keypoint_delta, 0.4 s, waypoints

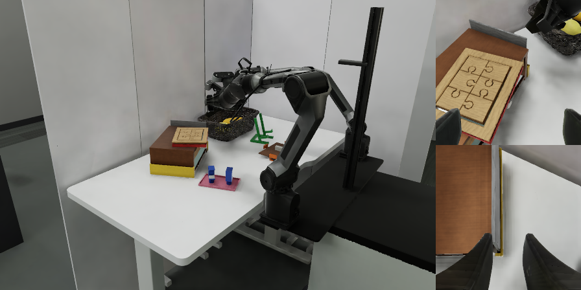R -34 465 1465, -61 78 11, 19 1 98, 23. L 7 365 1220, -29 54 79, 95 4 32, 73. Camera 636, 0 38 92, 100 -1 0

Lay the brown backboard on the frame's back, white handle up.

R629418555507508520524507524 L540550622590539441572536523
